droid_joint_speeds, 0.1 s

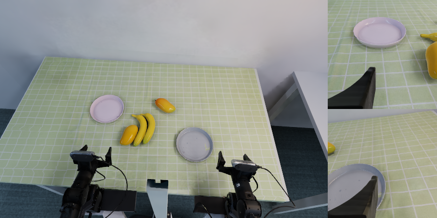R joints -2 -1 2 11 21 -1, 177 -288 141, 94 2 -34, -2 -99 -11, 100. L joints -4 0 2 0 22 -2, 176 291 126, 93 -3 -37, -3 -100 0, 100. Camera -120 0 952, 53 2 -85, 6 -100 2

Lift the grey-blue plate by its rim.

[0.09, 0.47, -0.15, -0.15, -0.04, 0.29, 0.00, 0.00, 0.00, 0.00, 0.00, 0.00, 0.00, 0.00]
